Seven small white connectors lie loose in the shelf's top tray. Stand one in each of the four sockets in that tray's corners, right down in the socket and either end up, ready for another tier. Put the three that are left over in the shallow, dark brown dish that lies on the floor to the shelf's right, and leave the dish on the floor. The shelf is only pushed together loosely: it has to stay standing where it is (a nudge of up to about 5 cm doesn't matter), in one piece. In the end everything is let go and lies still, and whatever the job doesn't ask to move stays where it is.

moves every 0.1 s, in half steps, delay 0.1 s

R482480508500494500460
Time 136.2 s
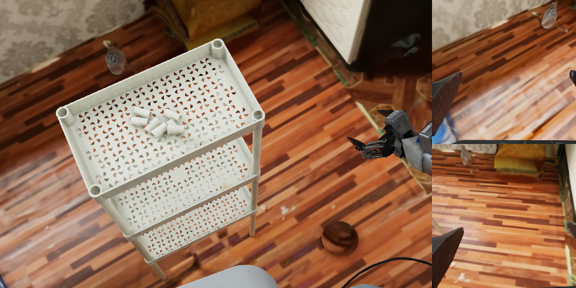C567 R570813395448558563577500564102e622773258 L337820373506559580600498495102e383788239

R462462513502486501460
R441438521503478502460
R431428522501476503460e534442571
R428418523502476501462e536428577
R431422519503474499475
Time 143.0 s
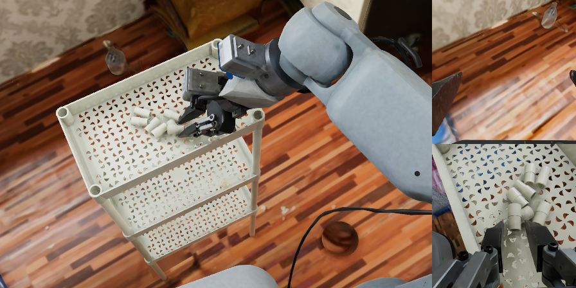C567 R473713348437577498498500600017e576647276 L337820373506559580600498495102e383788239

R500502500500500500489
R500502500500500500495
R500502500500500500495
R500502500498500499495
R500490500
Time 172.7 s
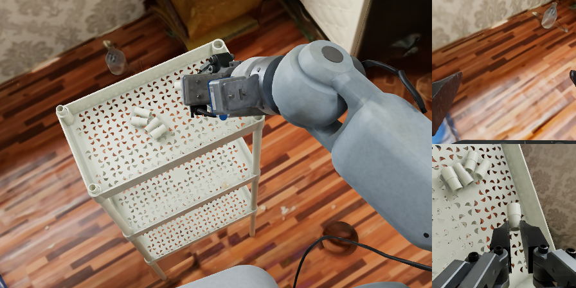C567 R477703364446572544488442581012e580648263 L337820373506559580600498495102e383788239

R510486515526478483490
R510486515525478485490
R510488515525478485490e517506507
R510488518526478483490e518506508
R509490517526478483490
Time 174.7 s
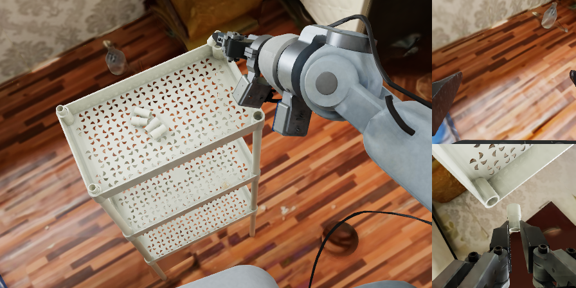C567 R489700381447556563418446479012e591654269 L337820373506559580600498495102e383788239

R508512510507492492490
R507512509507490492490e518510517
R507512509507492492490
R502508504505494496490
R498504499
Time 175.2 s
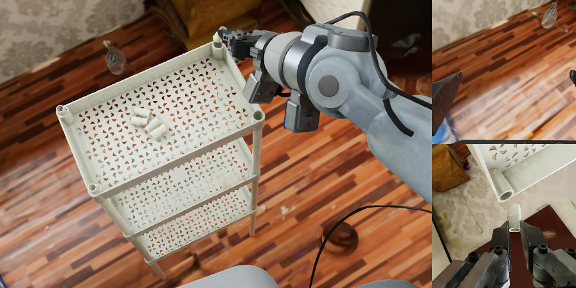C567 R491702384447555564416454470012e593655272 L337820373506559580600498495102e383788239

R498504499
hold
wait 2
R498508499
R498512499
R500510500
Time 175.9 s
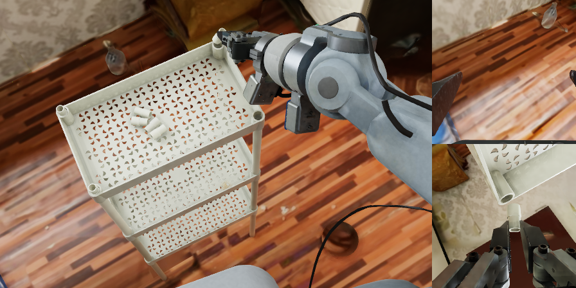C567 R490704383446556563417454470012e594655272 L337820373506559580600498495102e383788239

R500508500
R502508501
R502510501501498498490
R502510501502498497490
R498508499505490487490
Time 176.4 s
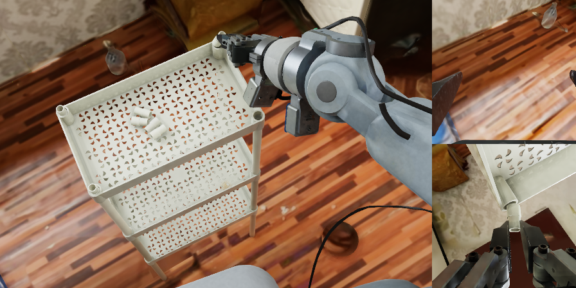C567 R491706383446556563416455468012e594656273 L337820373506559580600498495102e383788239

R496506500508480479490
R495500501508478479490
R495496504508478479490
R496498502509478477490
R495498504509478480490
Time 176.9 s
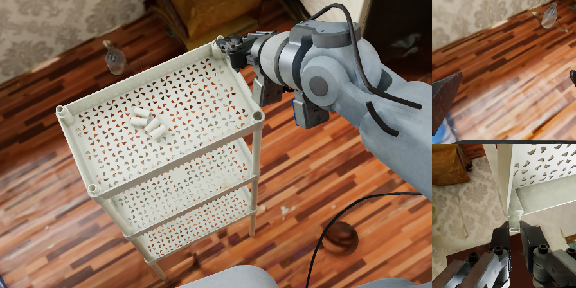C567 R490708383447563557417477449012e594656278 L337820373506559580600498495102e383788239

R495500501509478480490
R495500501508478479490
R495500501508480479514
R496500502509480480512
R497500501504488489510e487492499
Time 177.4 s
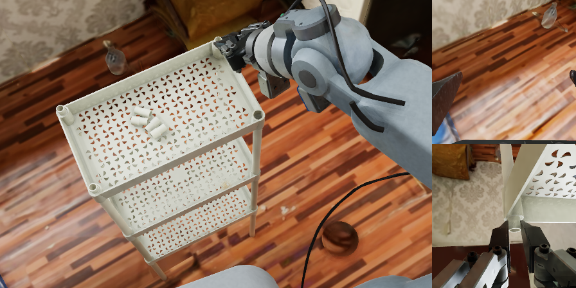C567 R490710383450569552427498432021e593656283 L337820373506559580600498495102e383788239

R497496501e484488488
R504496505
R502496504
R501496503
R501496503
R501496503
hold
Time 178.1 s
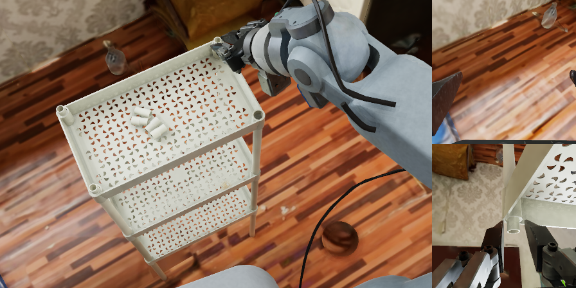C567 R490710382450570551428499431023e591655282 L337820373506559580600498495102e383788239

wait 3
R500488500
R500478500
R482472503496510514494e461474468
R469470509493520524494
R468482511489522523500
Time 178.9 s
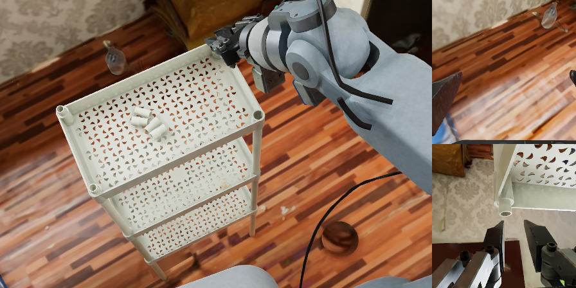C567 R485704383446566553424489436019e585651279 L337820373506559580600498495102e383788239

R466492510484522523500
R466500510481522521500e450478494
R469504509477522519500
R473502507475520518500
R474502505474520517500
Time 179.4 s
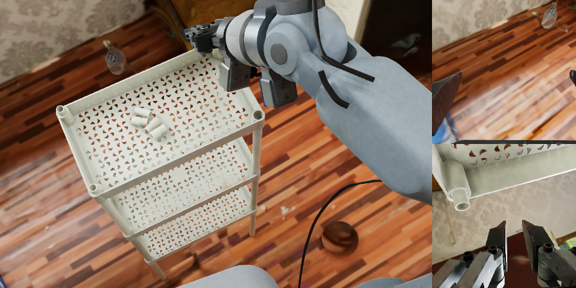C567 R475702384443564551418462457018e575647278 L337820373506559580600498495102e383788239

R475504504473518514500e491502534
R476504502473518514500e508508546
R470500496471516518500
R472502493470514515500
R476504493471516513500e507510544
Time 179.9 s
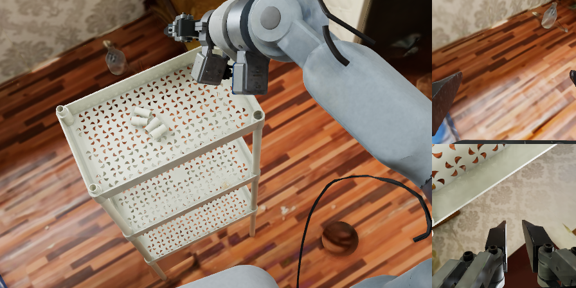C567 R468702383441568542421441484018e571647284 L337820373506559580600498495102e383788239

R478504494470516512500e521516552
R474498485468514516500
R476496486470514512500
R481496484469514509500e504512537
R481496484467514508500e510516543
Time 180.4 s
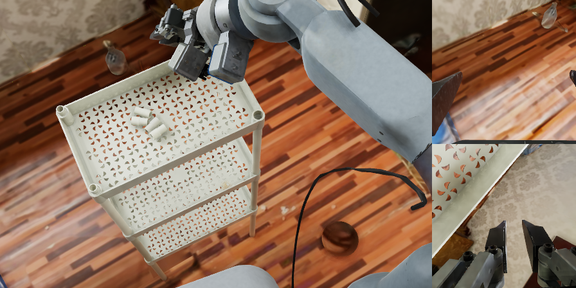C567 R463702380439573531427433514018e571648293 L337820373506559580600498495102e383788239

R483492478466514510500
R486492476467514508500
R490494473466512506500
R493496473466512503500
R497500470465512500500
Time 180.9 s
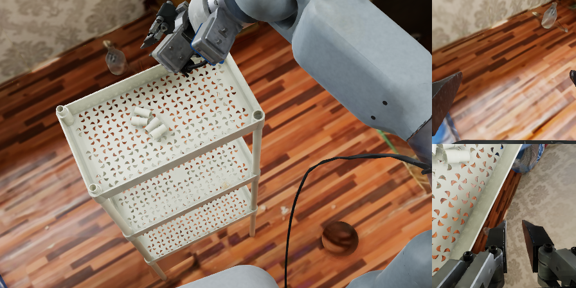C567 R460700374437576515435438545018e570651300 L337820373506559580600498495102e383788239

R499502467465510500500
R501508466463510499500
R503512463463510499500
R506516462464510498500e508514526
R509518461464510498500e511516525
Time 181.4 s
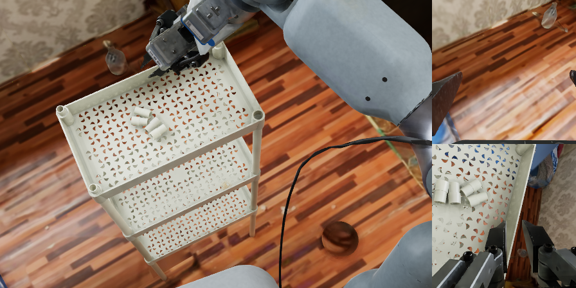C567 R461702365439579496441458569018e569652304 L337820373506559580600498495102e383788239

R509518457463508499500
R513522454463508497500
R514526457465508496500
R514522464472506497500
R513518470476504497500
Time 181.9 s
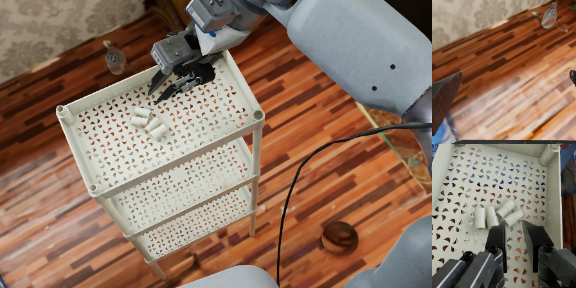C567 R463706355439576477446482583018e572655308 L337820373506559580600498495102e383788239

R507512481486502496500
R505512484488502497500e514514515
R506510482487502499500e518516517
R507510481487500499500
R507508481489500498500
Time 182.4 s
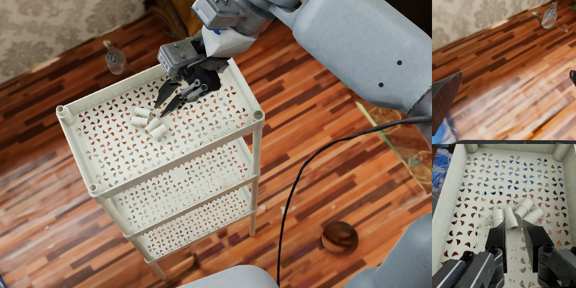C567 R465708352440574470449493586018e575657311 L337820373506559580600498495102e383788239

R506508482489502498500
R506508482487502499500
R506506485489500498500e512514514
R504506493e511512513
R500502493
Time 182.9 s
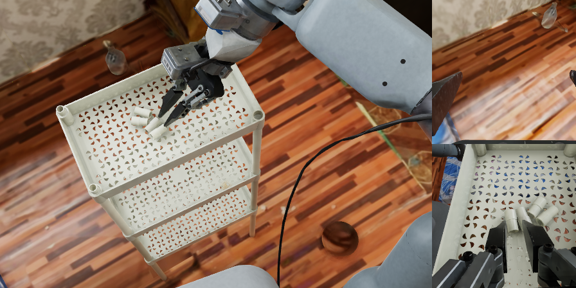C567 R466709349440572465450500587018e576659312 L337820373506559580600498495102e383788239

R499502495
R500502496
R500502496
R500502496
hold
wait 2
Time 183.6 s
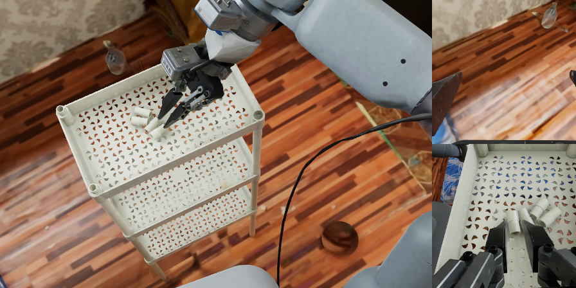C567 R466709349440572464450501586018e577659312 L337820373506559580600498495102e383788239

hold
R500506500
R498512499
R498514499
R498514499
R497516501
R497516501e511512513
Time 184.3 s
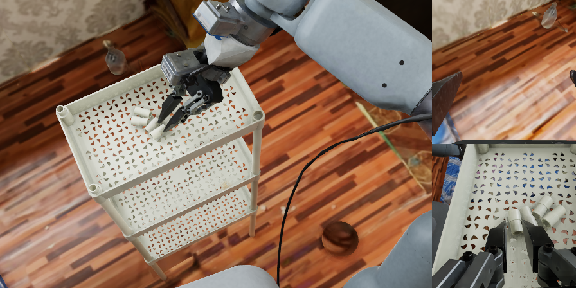C567 R466712348440572464449501586018e577660313 L337820373506559580600498495102e383788239

R498514499e511514513
R497512498
R497510498
R500508500
R499504502
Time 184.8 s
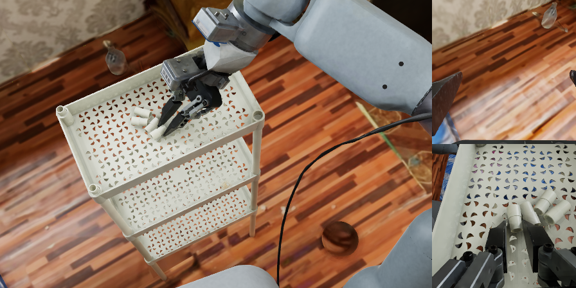C567 R465715348440572464450501586018e579661315 L337820373506559580600498495102e383788239

R499504502502500501488
R499502502502500501488
R500502500500500500493
R500502500500500500495e503506506
R500500500500500500495e503506506
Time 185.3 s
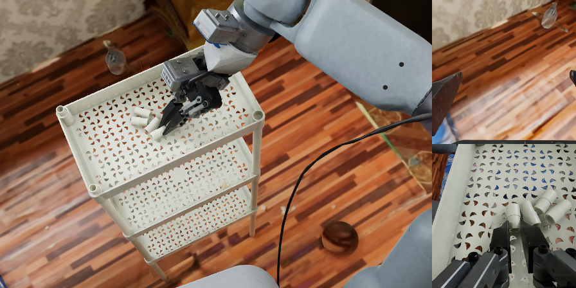C567 R465716348440572464449501586012e579662315 L337820373506559580600498495102e383788239

R499500502500500500495
hold
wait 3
R502490501
R502478501
R495472513517498503490
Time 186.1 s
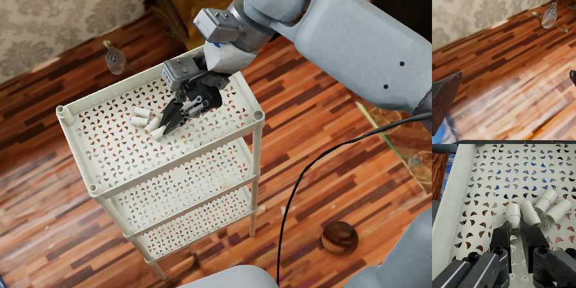C567 R466715348441572464449502586012e580662315 L337820373506559580600498495102e383788239

R489472526534496509490
R488472528539494509490
R490476524537494508490
R487476525539494509490e520498482
R489476523539494509490e522500483
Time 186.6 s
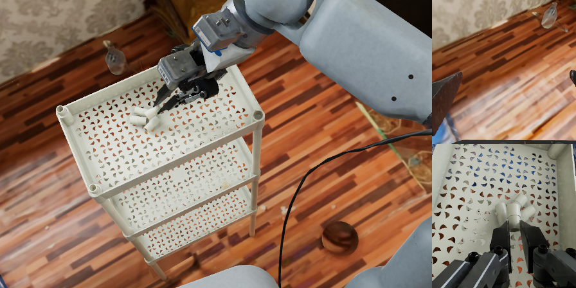C567 R463709356437576487447469579012e581660310 L337820373506559580600498495102e383788239

R490474522537492508490
R490476522538492506490
R490478524537494508490
R491478523537492508490
R494480522537492508490
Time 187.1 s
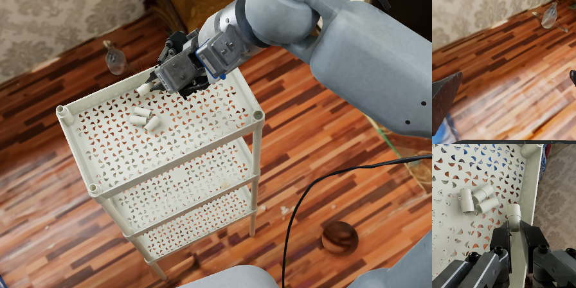C567 R461703364432572510446441560012e586659305 L337820373506559580600498495102e383788239

R494480522537492508490
R497484521538492506490
R497488521538490506490
R498492520535488507490e529518498
R500498519534490506490e531522502
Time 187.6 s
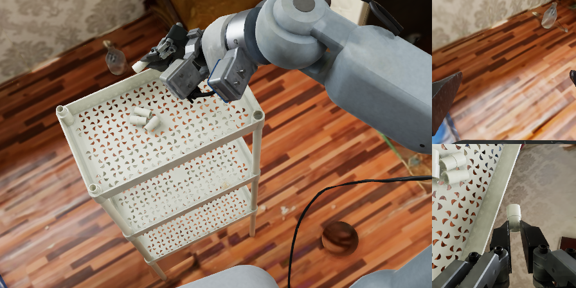C567 R460699372426560529447421530012e592661301 L337820373506559580600498495102e383788239

R501500517535488504490
R504502514536486502490
R511502513535486504490
R516504509534484501490
R523504504533482499490
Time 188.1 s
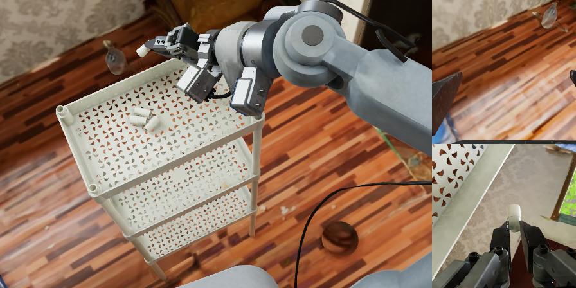C567 R462699377420546539448415494012e600668302 L337820373506559580600498495102e383788239

R528500503533482499490
R537498496530480497490
R542496488529478494490
R551488481527478493490
R557488474527476490490
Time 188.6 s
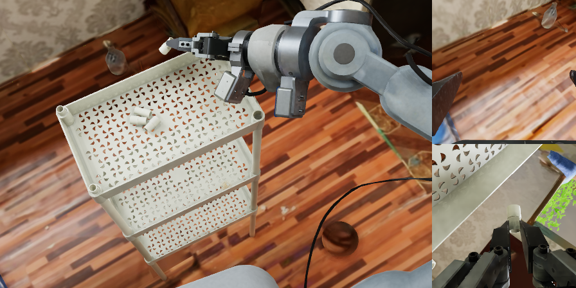C567 R473699376415540535448425460012e611679300 L337820373506559580600498495102e383788239

R560492466524478491490e552568491
R558498460519480491490e547570491
R554500453516478489490
R552500454514480488490
R552500454513482489490
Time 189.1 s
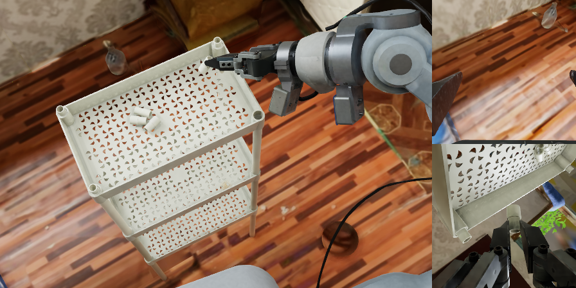C567 R487699366413542526452439437012e617686292 L337820373506559580600498495102e383788239

R567508454510484483490e373300290
R564508470505492487490e387358341
R569502469504494489490e412412378
R560500473504494489490e446458422
R541502478504494493490
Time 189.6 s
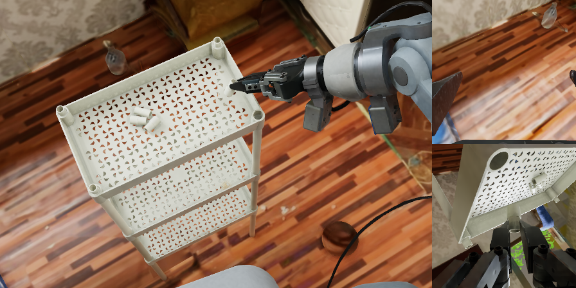C567 R499702356416551518453448428012e601661264 L337820373506559580600498495102e383788239

R520498489
R513498487501496498490e470480476
R516504481501494494490e459474471
R519504488501498494490
R514498492501498498490
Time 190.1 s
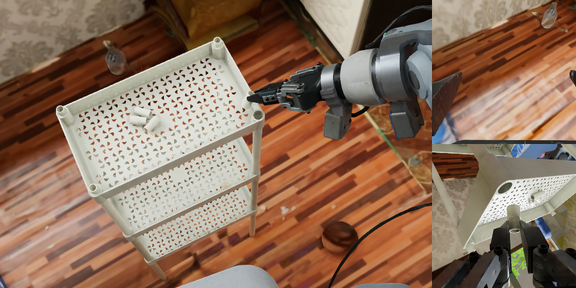C567 R504703352417554516454452426012e595657258 L337820373506559580600498495102e383788239

R511498490501498498490e471484483
R511498490501498498490e457476479
R513504494502498497490
R513504494501498498490
R506498494e459480487
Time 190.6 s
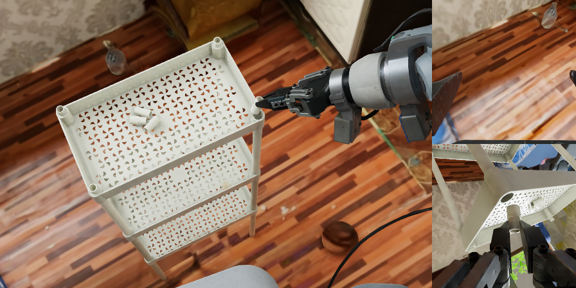C567 R507703350418556515454454424012e591655254 L337820373506559580600498495102e383788239

R500496496e456478488
hold
hold
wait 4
R501506498
R503512499
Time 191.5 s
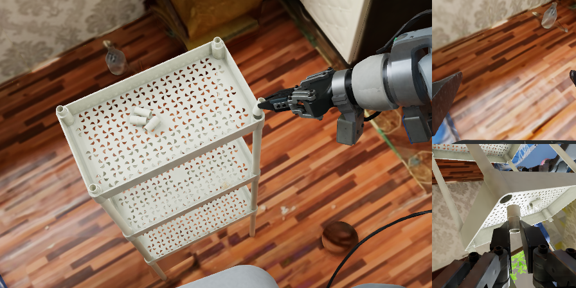C567 R507703350418556515455454424012e585653253 L337820373506559580600498495102e383788239

R503510499e460482497
R502506501e450478494
R502510504
R502510501501498498490
R500508500
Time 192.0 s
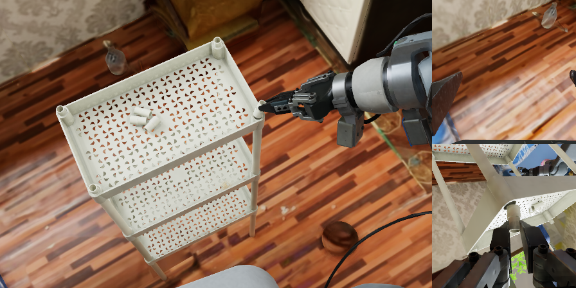C567 R507705350418556515455454423012e581651253 L337820373506559580600498495102e383788239

R498508499511488493490e498498508
R498506496519480488490e505500512
R497500498522478487490
R497498501523476488490
R497500501523476488490
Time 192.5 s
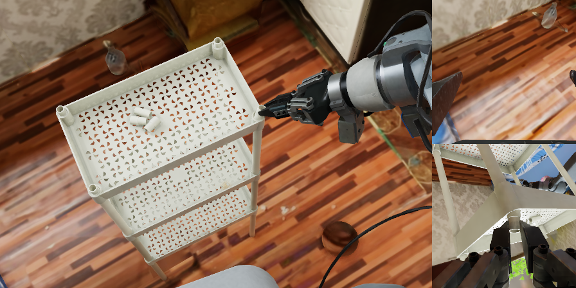C567 R507708349422561510465470411012e583651255 L337820373506559580600498495102e383788239

R497500501523478488490
R496500500523478488490e527510514
R496500500523476488490e532512517
R496498500522476490514
R497500501520478489512
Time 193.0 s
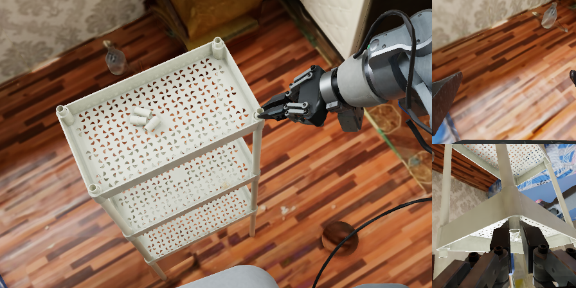C567 R507709349427568507484492402013e588653258 L337820373506559580600498495102e383788239

R499500502512488495510
Re511504502
hold
hold
hold
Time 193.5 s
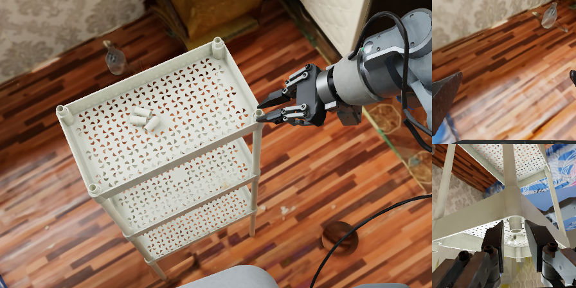C567 R507710349428569506489497401023e589653260 L337820373506559580600498495102e383788239

hold
R500488500
R500476500
R482470519497510510495
R463472536493520519495
R454480543490524522500e508502521
